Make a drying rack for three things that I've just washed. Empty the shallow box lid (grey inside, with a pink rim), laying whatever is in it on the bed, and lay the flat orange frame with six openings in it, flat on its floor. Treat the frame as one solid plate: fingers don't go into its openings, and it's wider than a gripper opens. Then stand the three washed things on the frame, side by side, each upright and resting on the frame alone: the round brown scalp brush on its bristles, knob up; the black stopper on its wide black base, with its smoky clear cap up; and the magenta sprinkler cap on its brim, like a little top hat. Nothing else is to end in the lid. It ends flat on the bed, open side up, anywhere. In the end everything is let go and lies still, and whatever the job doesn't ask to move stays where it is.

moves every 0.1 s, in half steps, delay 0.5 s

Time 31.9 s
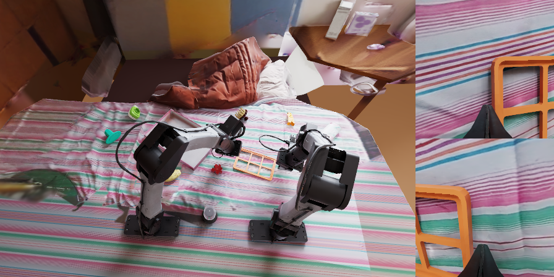C556 R573708349476596512590527465000 L527708368537590524589473464000

R491514484 L485522483496500504500
R493512486 L487518487
R496508492 L494510492
R498504496
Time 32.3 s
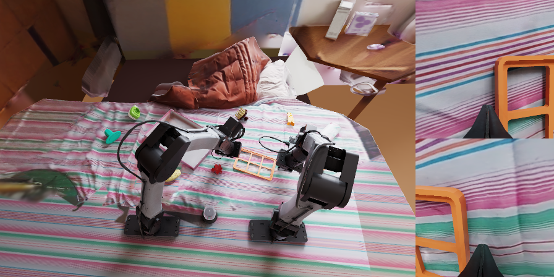C556 R573710348476596511590527464000 L527709368537590524589473464000

hold
hold
hold
hold
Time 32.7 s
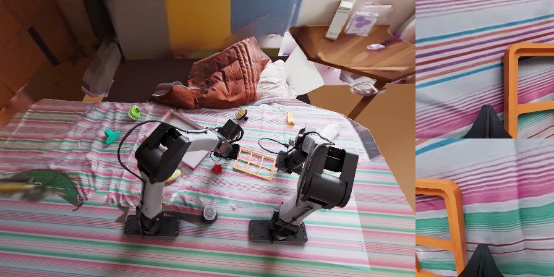C556 R573711347475596509589527464000 L526712366535591523590474464000

hold
R486500507 L514498493
R475500511 L527498487
R467498514 L537498484
R459498514 L542496490
R470498510 L532496498
R474498507 L528496501498498496500
R474478505502502508500 L528478497496500492500
